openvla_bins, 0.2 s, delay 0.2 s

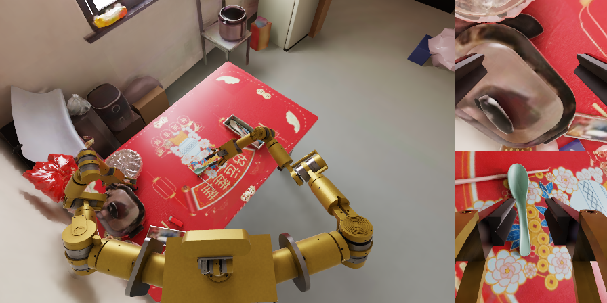R -103 58 1376, -68 39 62, -39 -91 14, 33. L -524 188 1242, 1 45 89, 100 -3 0, 91. Camera 1300, -1 -48 -88

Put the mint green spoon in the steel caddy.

128 133 136 128 128 128 97 128 128 128 128 128 128 255
